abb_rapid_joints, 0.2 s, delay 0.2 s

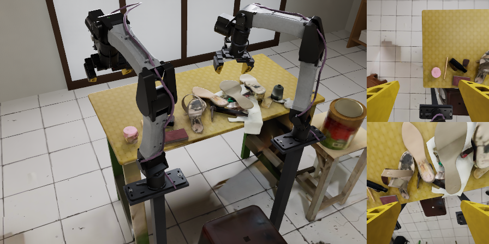R joints 33 93 94 -81 2 48, 268 -127 203, 15 6 -99, -24 -96 -10, 94. L joints 14 78 97 -82 6 10, 279 352 292, 45 1 -89, 4 -100 1, 94. Camera -729 521 874, 72 -32 -62, -40 -92 0
T_ROB_R: MoveAbsJ [33.2,93.2,93.8,-81.1,1.7,47.9], vmax, fine, tool0;
T_ROB_R: g_MoveTo 94.4;
T_ROB_L: MoveAbsJ [13.6,78.0,96.6,-82.4,5.7,10.2], vmax, fine, tool0;
T_ROB_L: g_MoveTo 94.4;

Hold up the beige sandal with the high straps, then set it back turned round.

T_ROB_R: MoveAbsJ [43.8,111.5,103.3,-74.7,-5.8,71.7], vmax, fine, tool0;
